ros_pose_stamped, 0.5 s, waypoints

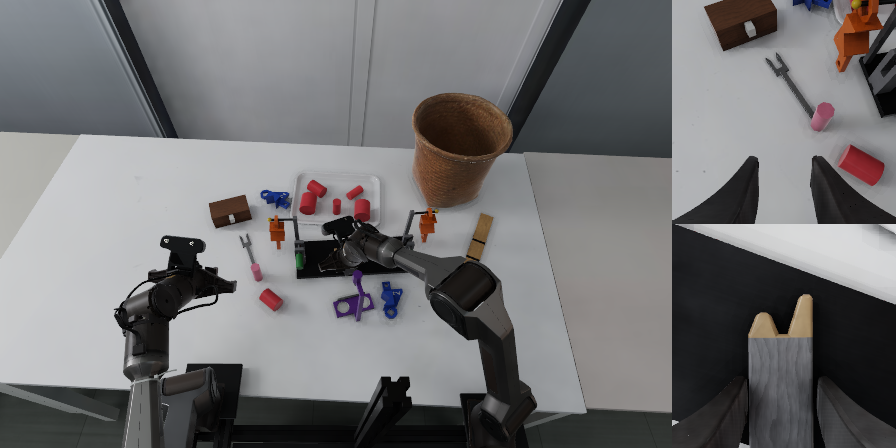R 360 13 26, 31 14 -94, 46 -89 2, 42. L 218 300 200, 67 -5 -74, -8 -100 -1, 32. Camera -141 24 937, 56 2 -83, 6 -100 2
right_pose: {position: {x: 0.3604, y: 0.0133, z: 0.0256}, orientation: {x: -0.958, y: -0.232, z: -0.168, w: 0.033}}
right_gripper: {position: 0.0415}
left_pose: {position: {x: 0.2179, y: 0.3004, z: 0.2001}, orientation: {x: 0.933, y: -0.041, z: 0.358, w: 0.011}}
left_gripper: {position: 0.0317}

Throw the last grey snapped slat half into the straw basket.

right_pose: {position: {x: 0.3660, y: 0.0134, z: 0.0281}, orientation: {x: -0.957, y: -0.227, z: -0.177, w: 0.039}}
right_gripper: {position: 0.0000}
left_pose: {position: {x: 0.2179, y: 0.3003, z: 0.2004}, orientation: {x: 0.932, y: -0.041, z: 0.359, w: 0.011}}
left_gripper: {position: 0.0324}
